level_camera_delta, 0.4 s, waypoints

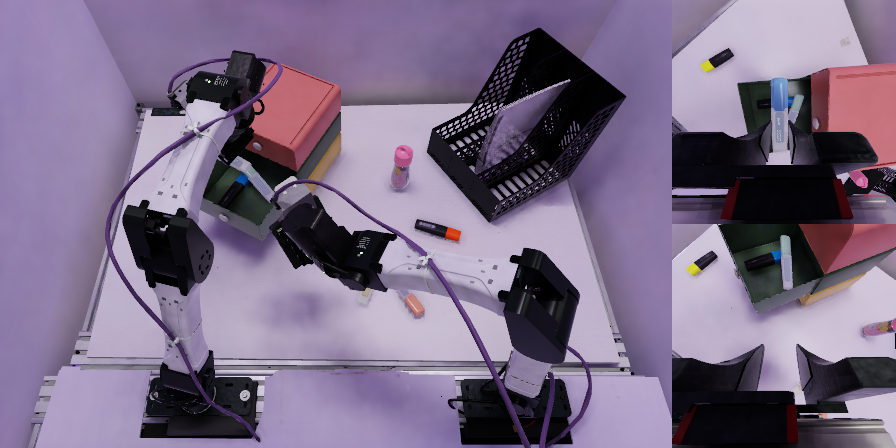R -82 796 442, -47 53 70, 79 -9 60, 50. L -231 744 600, -45 81 37, 55 -7 83, 25. Camera 972, -1 86 50, 100 1 0

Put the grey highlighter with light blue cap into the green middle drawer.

R581544451483498501499 L515554487503489509475
